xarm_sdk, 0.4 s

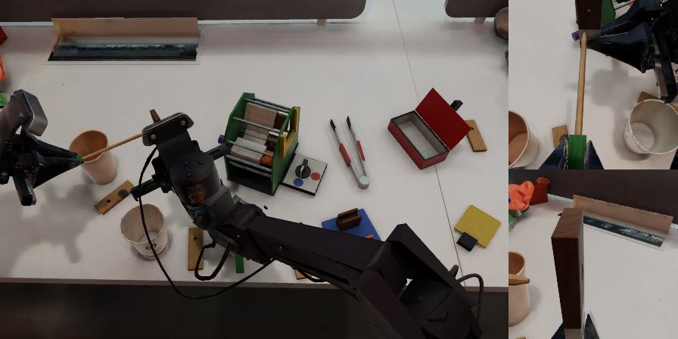R 454 195 140, 83 53 -20, 54 -84 0, 8. L 384 324 190, 43 -68 -59, -84 -54 1, 11. Camera 8 8 711, 57 5 -82, 4 -100 -4
right.set_servo_cartesian([453.8, 195.2, 139.5, 179.2, -78.7, 33.6])
right.set_gripper_position(75)
left.set_servo_cartesian([383.6, 323.8, 189.6, 178.7, -54.1, -56.1])
left.set_gripper_position(104)

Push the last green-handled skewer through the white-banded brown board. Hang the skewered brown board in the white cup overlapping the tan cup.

right.set_servo_cartesian([455.2, 195.4, 146.6, 180.8, -80.1, 32.0])
right.set_gripper_position(0)
left.set_servo_cartesian([389.4, 314.3, 199.0, 179.3, -56.8, -57.1])
left.set_gripper_position(0)
